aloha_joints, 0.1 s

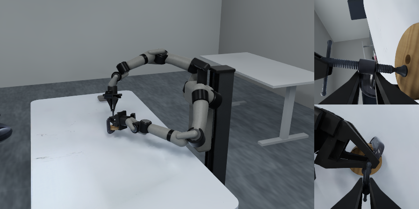R joints -108 26 -90 -67 60 45 -61, 549 -84 160, 8 27 -96, 92 -39 -3, 9. L joints -31 39 -42 -117 -49 -5 -13, 564 -64 109, 60 -79 -14, 0 17 -99, 20. Torso joints 509. Base. Camera 850 1642 823, -29 -89 -34, -95 31 0
[-0.540, 0.683, -0.741, -2.042, -0.856, -0.081, -0.230, 0.22, -1.890, 0.453, -1.579, -1.176, 1.042, 0.779, -1.060, 0.10, 0.509, 0.000, 0.000, 0.000]

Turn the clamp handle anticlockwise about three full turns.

[-0.541, 0.684, -0.743, -2.048, -0.854, -0.084, -0.233, 0.00, -1.894, 0.553, -1.622, -1.262, 0.800, 0.327, -1.161, 0.00, 0.509, 0.000, 0.000, -0.001]
